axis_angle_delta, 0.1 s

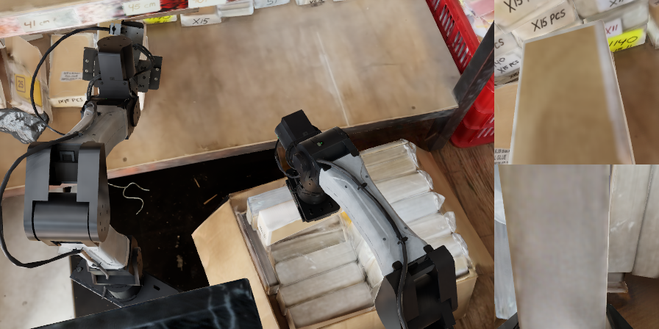R 283 81 285, 4 2 -100, -66 -75 -4, 38. L 367 540 371, 69 55 -47, 49 -83 -26, 98. Camera -119 -2 1261, 39 21 -90, 47 -88 0

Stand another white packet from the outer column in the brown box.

right position: 0.4 0.5 -4.9; rotation: 0.83 -0.56 0.04 0.8; gripper: 1.6
left position: 0.6 0.6 -1.8; rotation: 0.43 -0.85 0.31 1.0
